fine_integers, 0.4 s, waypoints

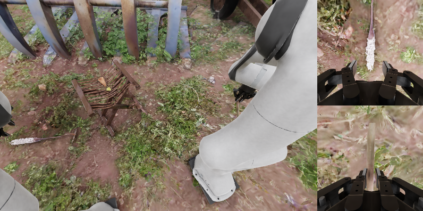R 246 -670 130, -3 -3 -100, -62 -78 4, 15. L 552 603 180, 5 20 -98, -96 28 0, 50. Camera -1 -1 802, 51 -22 -83, -40 -92 0
24585,-66994,13011,29290,-10217,-288,1549,55157,60331,17972,-17779,23806,1909,4970

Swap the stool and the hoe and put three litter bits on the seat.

29673,-51776,23177,28855,-12576,-120,9,55150,60321,17991,-17779,23808,1912,4986
